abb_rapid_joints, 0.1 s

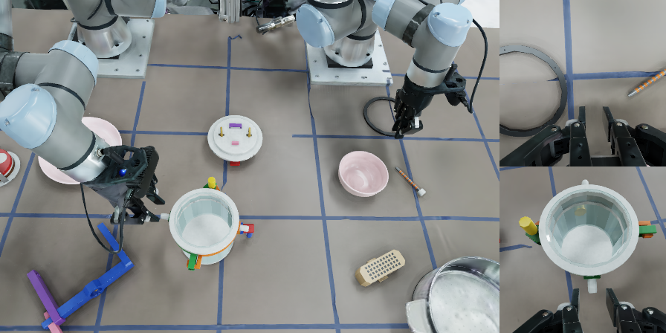R joints 89 -70 104 -129 -66 -81, 588 -136 127, 7 41 -91, 98 -17 -1, 34. L joints -56 -78 -148 -35 89 -55, 337 441 69, 11 6 -99, 99 -1 11, 23. Camera 876 14 801, -50 5 -86, 1 100 5
T_ROB_R: MoveAbsJ [89.4,-70.2,104.4,-129.0,-65.8,-80.5], vmax, fine, tool0;
T_ROB_R: g_MoveTo 33.9;
T_ROB_L: MoveAbsJ [-55.5,-78.5,-148.3,-34.7,89.1,-55.2], vmax, fine, tool0;
T_ROB_L: g_MoveTo 22.9;

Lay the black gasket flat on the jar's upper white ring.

T_ROB_R: g_MoveTo 33.6;
T_ROB_L: MoveAbsJ [-47.0,-77.6,-146.4,-45.4,89.5,-59.7], vmax, fine, tool0;
T_ROB_L: g_MoveTo 22.5;
